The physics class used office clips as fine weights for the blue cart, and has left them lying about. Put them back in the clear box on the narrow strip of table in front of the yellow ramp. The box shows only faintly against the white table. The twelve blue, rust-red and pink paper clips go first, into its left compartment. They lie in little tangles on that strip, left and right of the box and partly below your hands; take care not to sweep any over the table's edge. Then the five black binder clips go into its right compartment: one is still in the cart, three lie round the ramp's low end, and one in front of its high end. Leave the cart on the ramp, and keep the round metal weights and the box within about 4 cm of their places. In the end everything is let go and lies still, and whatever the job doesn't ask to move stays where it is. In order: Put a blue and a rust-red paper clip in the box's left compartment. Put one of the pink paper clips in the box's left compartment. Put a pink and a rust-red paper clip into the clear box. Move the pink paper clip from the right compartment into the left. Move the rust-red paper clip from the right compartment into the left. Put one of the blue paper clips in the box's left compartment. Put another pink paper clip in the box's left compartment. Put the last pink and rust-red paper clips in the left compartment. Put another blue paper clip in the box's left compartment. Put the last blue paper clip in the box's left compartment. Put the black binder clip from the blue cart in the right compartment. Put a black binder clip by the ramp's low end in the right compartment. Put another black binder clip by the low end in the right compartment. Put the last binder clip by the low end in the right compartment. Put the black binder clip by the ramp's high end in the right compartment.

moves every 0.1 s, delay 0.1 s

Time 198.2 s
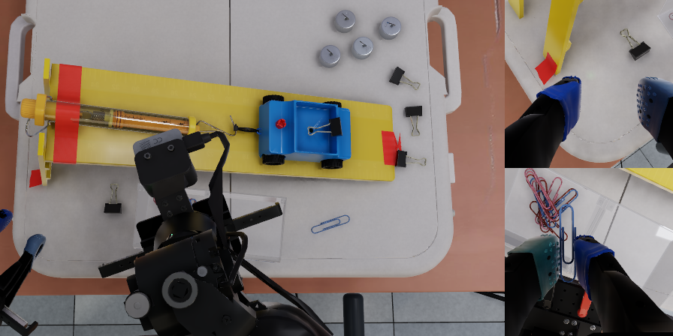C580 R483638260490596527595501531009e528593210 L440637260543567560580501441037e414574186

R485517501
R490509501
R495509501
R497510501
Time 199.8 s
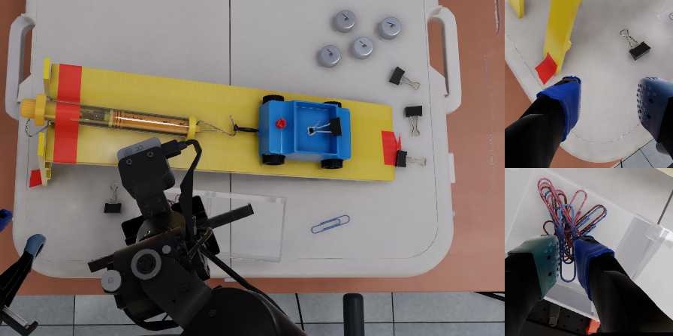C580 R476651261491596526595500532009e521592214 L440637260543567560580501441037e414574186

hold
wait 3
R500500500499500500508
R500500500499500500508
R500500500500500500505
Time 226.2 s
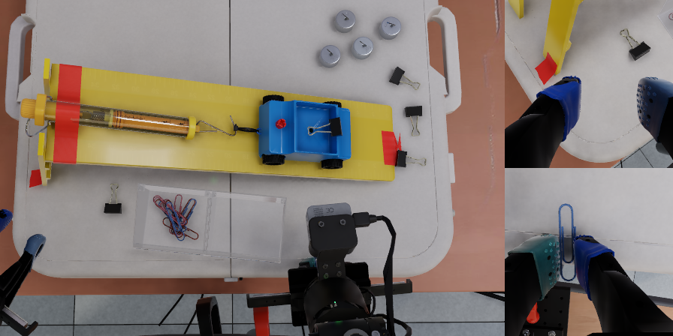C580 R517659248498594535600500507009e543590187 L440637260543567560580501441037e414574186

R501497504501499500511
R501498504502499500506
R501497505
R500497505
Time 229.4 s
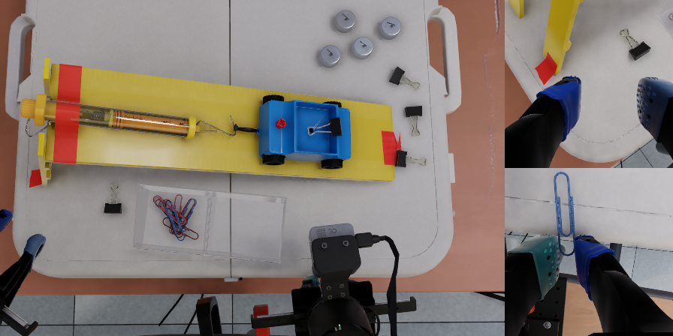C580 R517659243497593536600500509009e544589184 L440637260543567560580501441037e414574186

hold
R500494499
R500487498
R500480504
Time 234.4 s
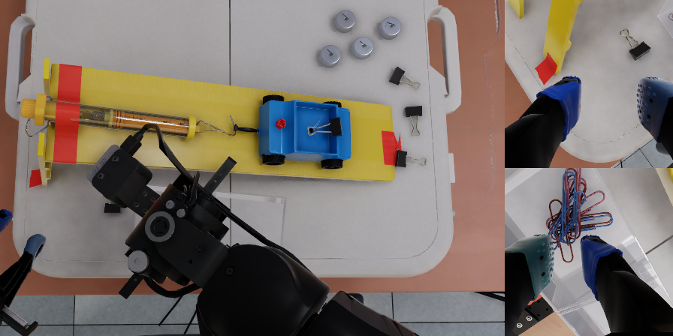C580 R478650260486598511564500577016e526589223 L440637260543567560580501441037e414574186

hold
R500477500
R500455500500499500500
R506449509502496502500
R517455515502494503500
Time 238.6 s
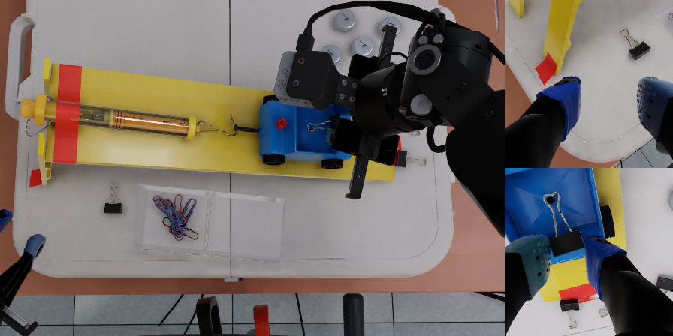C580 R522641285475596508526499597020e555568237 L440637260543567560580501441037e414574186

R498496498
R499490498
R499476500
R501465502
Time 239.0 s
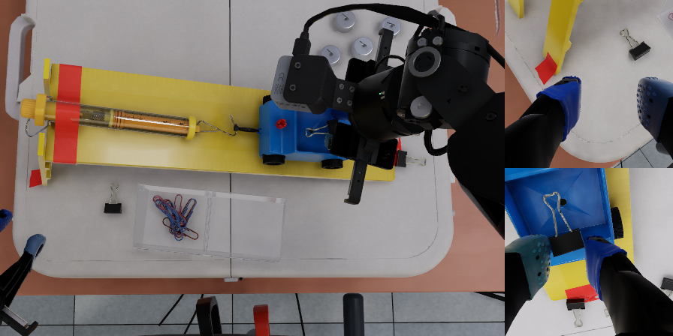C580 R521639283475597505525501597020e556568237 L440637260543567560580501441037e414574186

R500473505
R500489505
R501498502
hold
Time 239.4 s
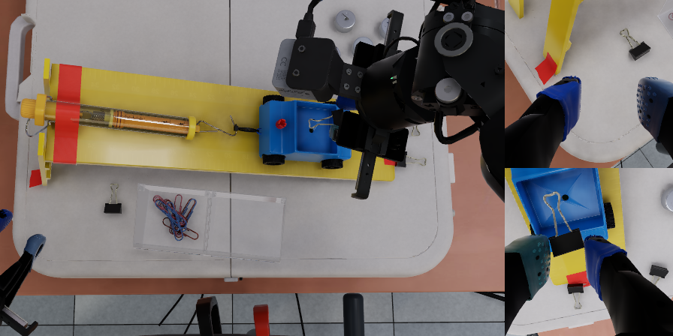C580 R521631284475597506524500597020e559565237 L440637260543567560580501441037e414574186

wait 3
R491502489499502499490
R482505478499503498490
R478507474499501499490
R478508473498501499490e497518488
R478509471498502498490e494522486
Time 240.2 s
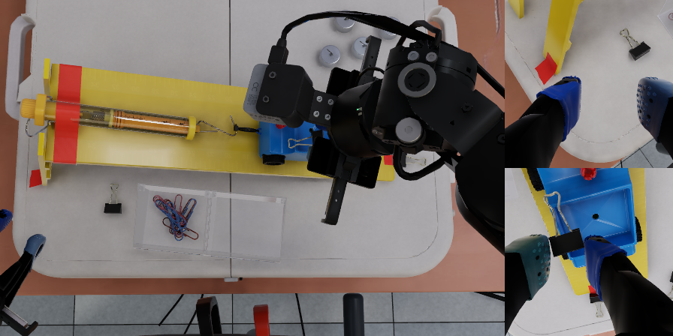C580 R516632279477597508528499596020e560566235 L440637260543567560580501441037e414574186

R475508473498503500490
R474507472498502500490
R475507472499502499490
R476507473499501499490e489519488
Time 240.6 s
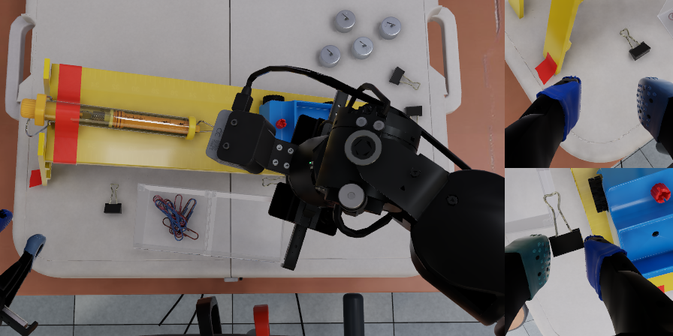C580 R509635269482598507533499594020e558573231 L440637260543567560580501441037e414574186

R481513477e487520487
R483516482498501501490
R487516485
R491511491499501500490
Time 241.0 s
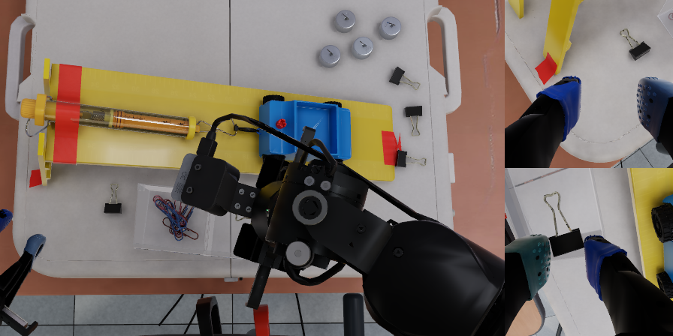C580 R501640260483598507534499594020e553579227 L440637260543567560580501441037e414574186

R496512494
R498512498e493509492
R499511498e493509492
R498510497
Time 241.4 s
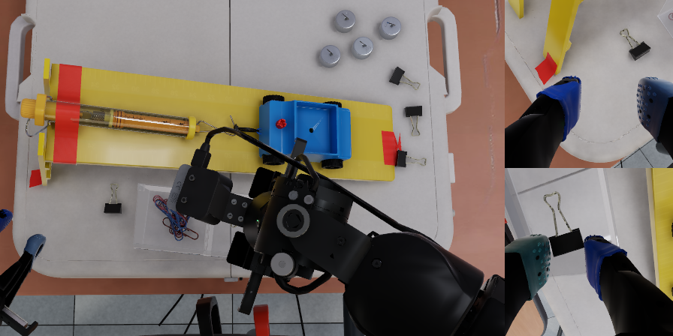C580 R500644259484599507535499594020e551582225 L440637260543567560580501441037e414574186

R498509498
R498508499
R498508499
R498507499
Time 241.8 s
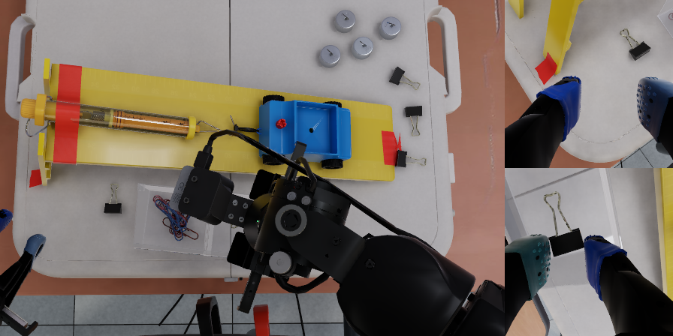C580 R500647259484598507536499593020e550583224 L440637260543567560580501441037e414574186

R498504498
R498502498
R498501498
R498501498
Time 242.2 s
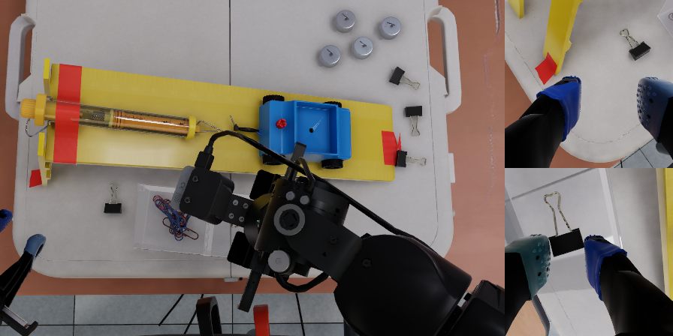C580 R500648259484598507536500593020e549583224 L440637260543567560580501441037e414574186

R498501499
hold
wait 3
R500500500500500500514
R500500500500500500507
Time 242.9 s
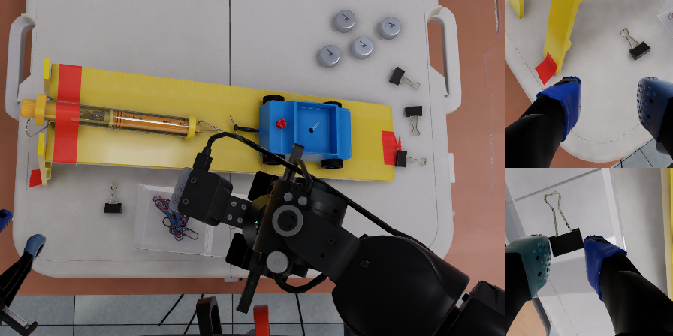C580 R500648259484598506535500593021e549583224 L440637260543567560580501441037e414574186

hold
hold
hold
hold
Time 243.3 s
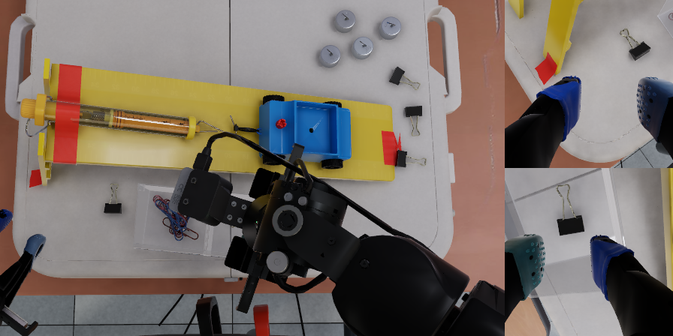C580 R500648259484598506536500593027e549583224 L440637260543567560580501441037e414574186

hold
R504484503501504500500
R508468506501508501500
R517474515503513502500
R526489522505516502500
R531498523504518502500
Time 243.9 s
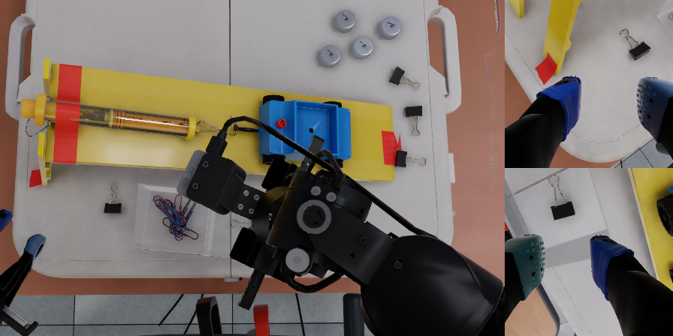C580 R503641262483598510546499589027e553582223 L440637260543567560580501441037e414574186

R532499522503519502500
R533500522503519501500
R533500522503519501500
R532500522503519502500
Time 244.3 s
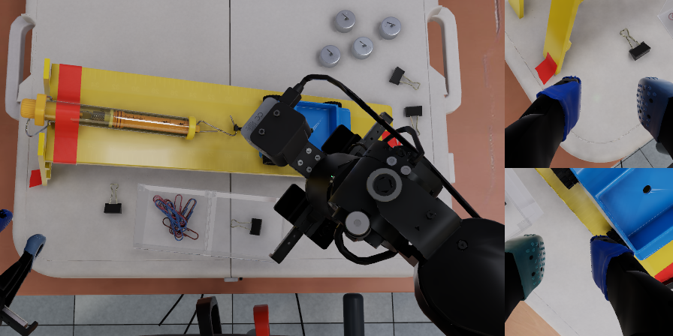C580 R515640271483597519567497574027e558580221 L440637260543567560580501441037e414574186

R533500522503519502500
R533500522503519502500
R533500522503519502500e500502497
R533500522503519501500e498502498
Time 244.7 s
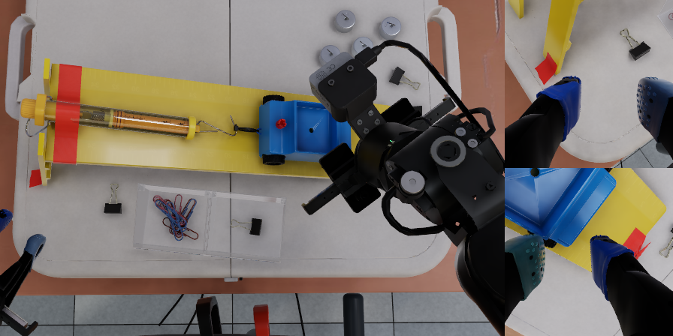C580 R527640279486595528584496555027e559579220 L440637260543567560580501441037e414574186

R531500522503519502500
R528500522504519503500
R530499523504519502500
R526505520504519502516
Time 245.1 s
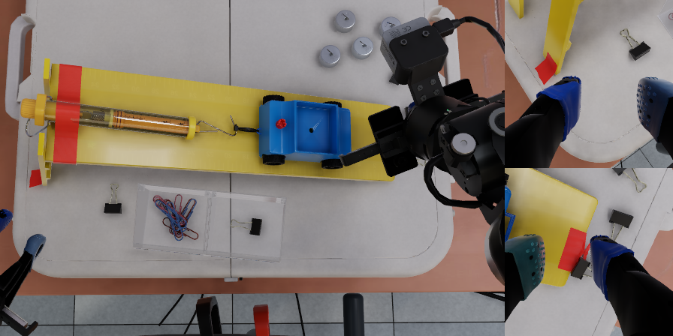C580 R539641287492594534595497531027e558580221 L440637260543567560580501441037e414574186

R521510518504518503516
R511508509501511502508
R505509505501507501500
R501512504502507501500
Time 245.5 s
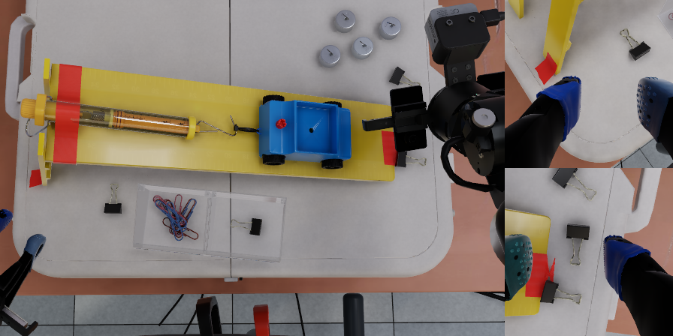C580 R546645292497592539599498512042e556580223 L440637260543567560580501441037e414574186

R501514501501507501500
R501512501501505501500
R502509501500504501500
R501507501500504501500
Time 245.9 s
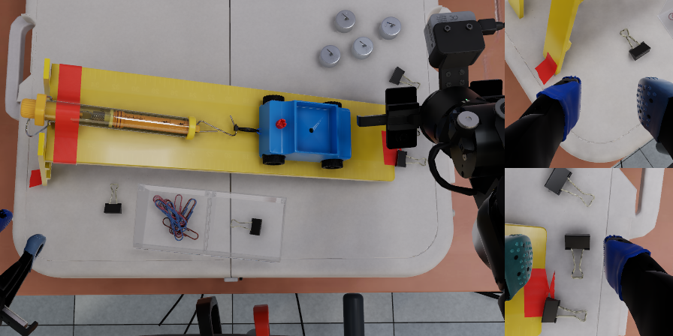C580 R546649293498591541600499506042e553582224 L440637260543567560580501441037e414574186

R501506502501504501500
R500505502501503500500
R501506502501503500500
R501504503
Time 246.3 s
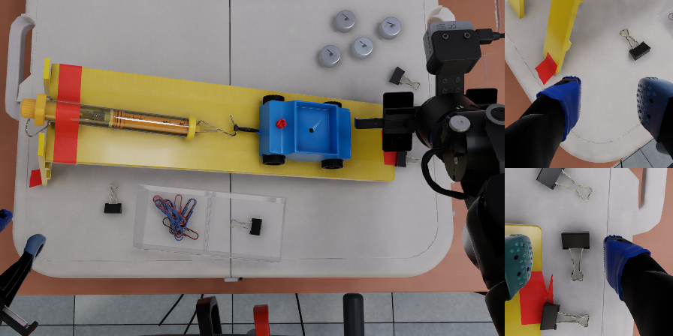C580 R546653293500591541600500501042e551583224 L440637260543567560580501441037e414574186

R501501502
R501498502
R500498502
R501498502
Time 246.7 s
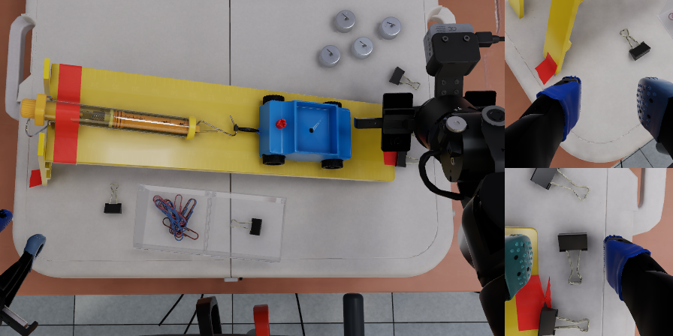C580 R547654293501591541600500499042e550583225 L440637260543567560580501441037e414574186

R501498502
R501498502
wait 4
R501508500500501500488
R502515500500501500488
R501515498499500500493
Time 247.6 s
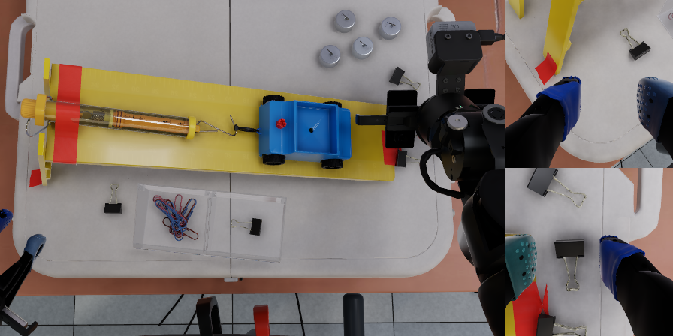C580 R547656294501591542600500498034e549583226 L440637260543567560580501441037e414574186

R499509499
R499504500500500500470
R498502500500499500471
R499501499499499500483
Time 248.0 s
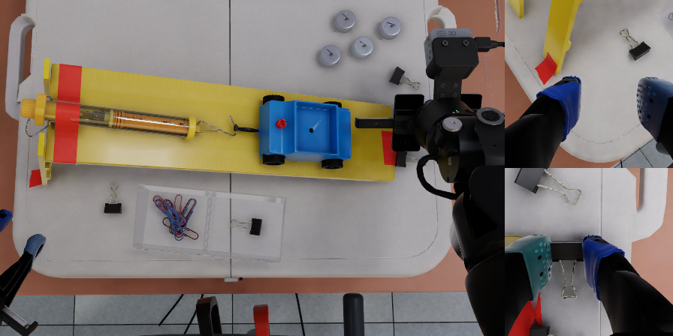C580 R548658294501591542600500498018e546582228 L440637260543567560580501441037e414574186

R499501499499500500483
R499501499500500500483
R499495499
R499489499
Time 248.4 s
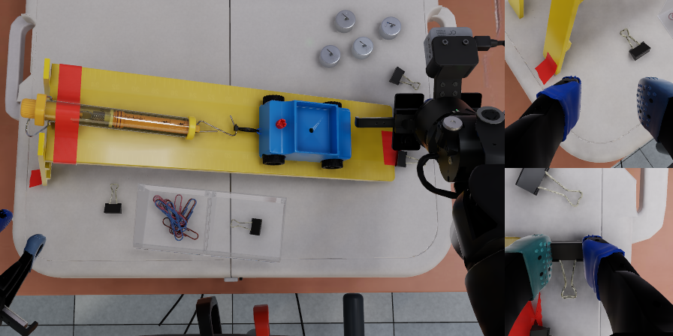C580 R547658294501591542600500498018e547582228 L440637260543567560580501441037e414574186

R501483499
R502480498
R502487499
R502495500
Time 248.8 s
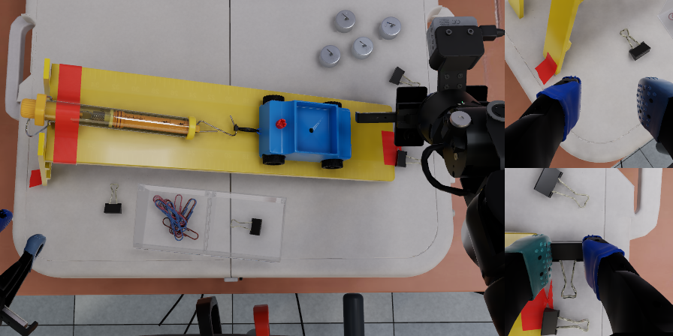C580 R547652294500591542600500499018e551582225 L440637260543567560580501441037e414574186

R501501498
R501501498
R501500498
R501500499
hold
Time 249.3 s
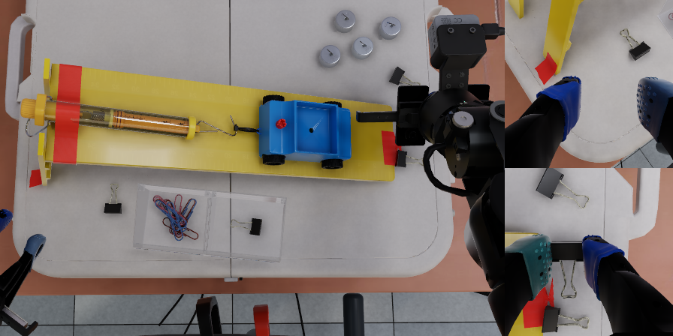C580 R547651294500591542600500499018e552582224 L440637260543567560580501441037e414574186

hold
R501479500498500500490
R500457499497500500490
R486454495499499500490
R472464486498499500490
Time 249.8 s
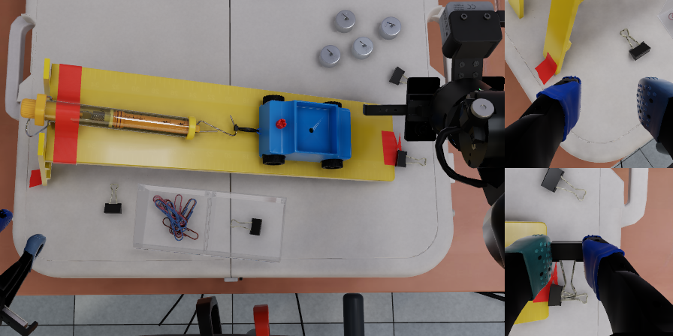C580 R547644292501593538600500498018e555581223 L440637260543567560580501441037e414574186

R465484479497498501490
R465496479
R469502479498498500490
R466502479497498500490
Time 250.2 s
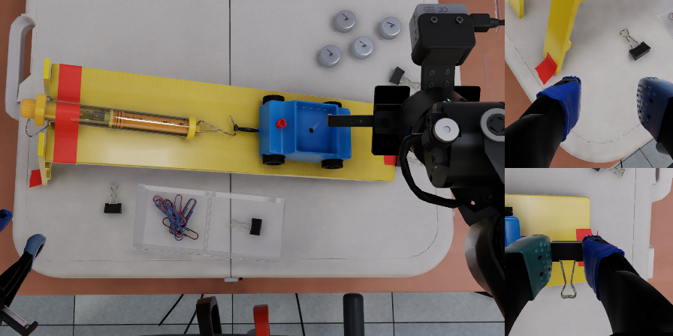C580 R536634286501593536600500497018e557582219 L440637260543567560580501441037e414574186

R465501480
R465501480498498501490e483513491
R465501479497498501490e480515490
R463501478497500502490
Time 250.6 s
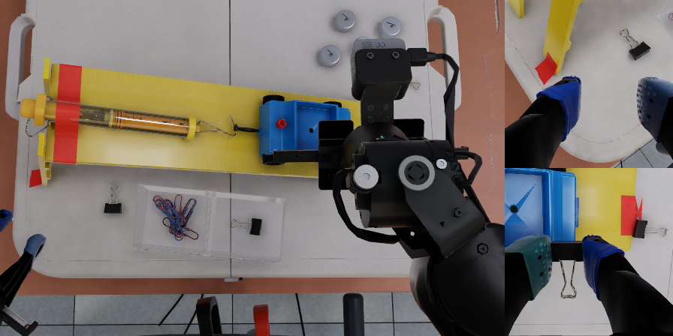C580 R524635278502594533600498499018e553585217 L440637260543567560580501441037e414574186

R465500480
R466501479498498502490
R465501479498498501490e474513488
R466500480e470513486
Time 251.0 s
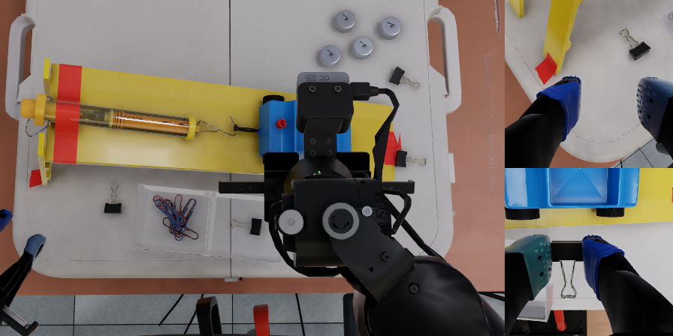C580 R512634271502595531600498498018e546589215 L440637260543567560580501441037e414574186

R463506478497500503490
R467512479497500502490
R475511483497499501490
R488517491e477506483
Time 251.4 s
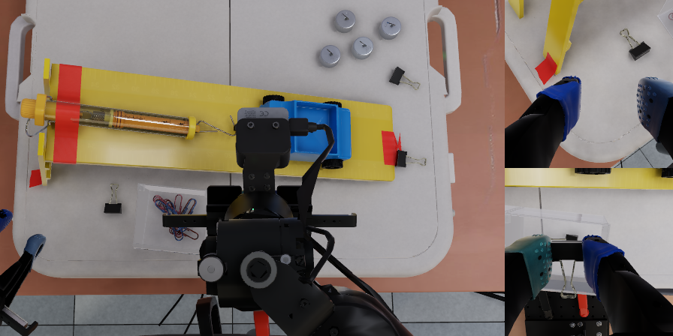C580 R499637264500596528600500498018e537592210 L440637260543567560580501441037e414574186

R496522497e478505481
R497524493
R498514495
R498511498
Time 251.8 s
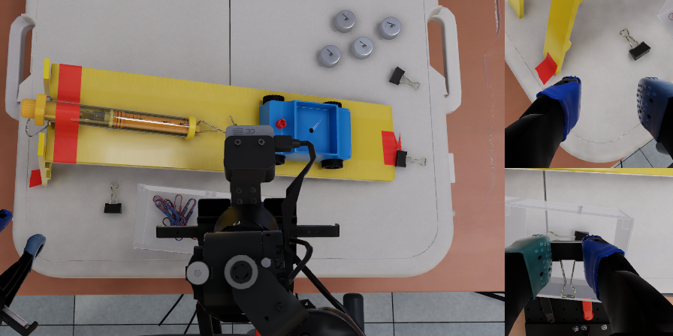C580 R497644262501596528600500498018e530594206 L440637260543567560580501441037e414574186

R498511500e490501495
R498512498e489501494
R497510498
R498508498
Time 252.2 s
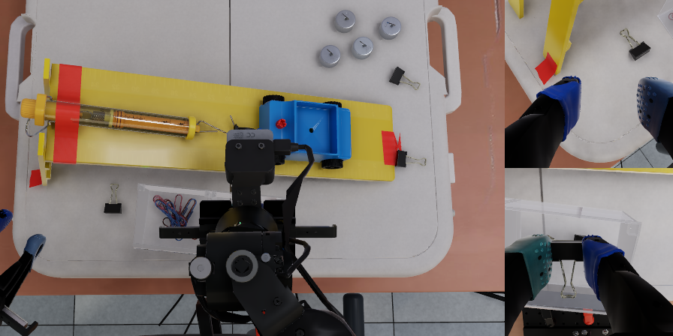C580 R497648262501596528600500498018e528594204 L440637260543567560580501441037e414574186

R499508499
R498508499
R498508499
R498504499
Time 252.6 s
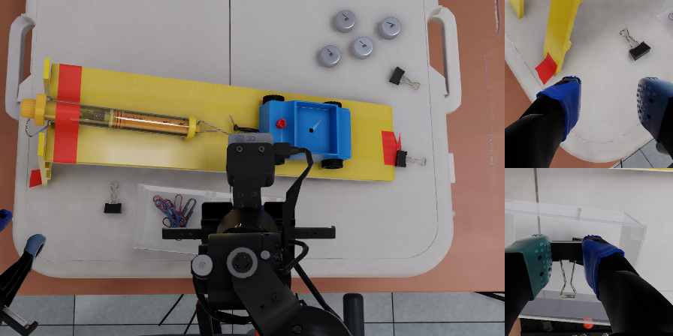C580 R497651262501596528600500498018e527594204 L440637260543567560580501441037e414574186

R498501500
R498500500
hold
hold
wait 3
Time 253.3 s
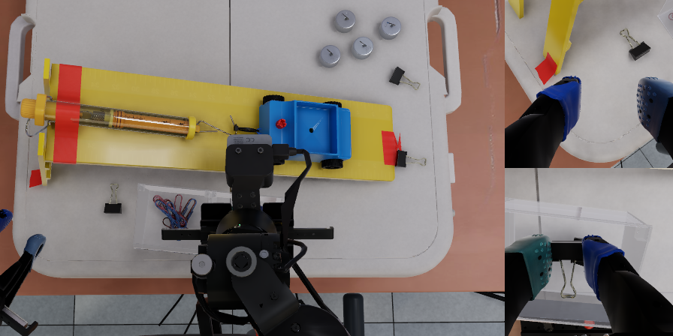C580 R497651262501596527600500498018e527594204 L440637260543567560580501441037e414574186

hold
hold
R500500500500500500514
R500500500500500500507
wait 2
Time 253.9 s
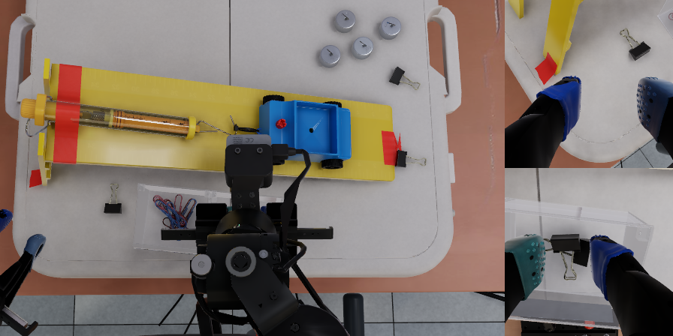C580 R497651262501596527600500498025e527594204 L440637260543567560580501441037e414574186

hold
hold
hold
R503480501500497500500
R505459502500495500500
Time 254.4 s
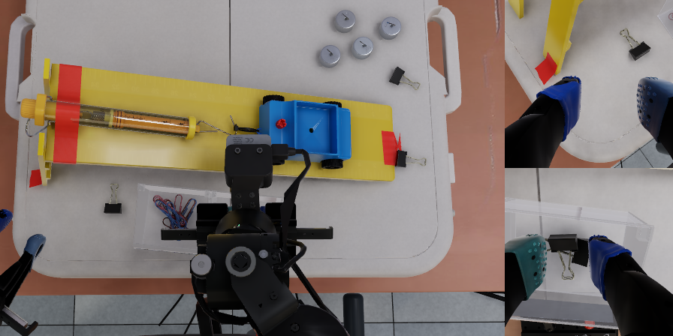C580 R497651261500597526600500499024e528594204 L440637260543567560580501441037e414574186

R514466509503489500500
R520482513503484501500
R530495512502483499500
R534496514502483499500
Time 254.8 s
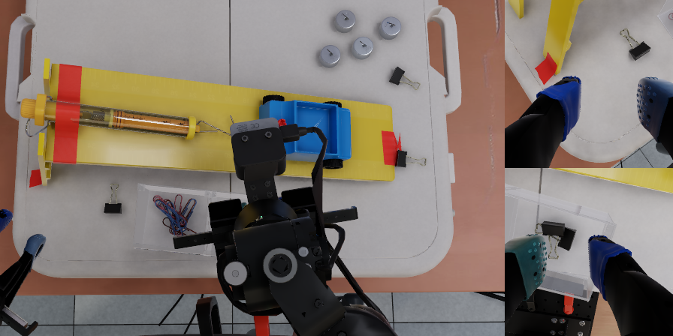C580 R502641263494596526598502517024e535593205 L440637260543567560580501441037e414574186

R535497514502483499500
R535497515503483499500
R534498514502483499500
R535499513501484499500
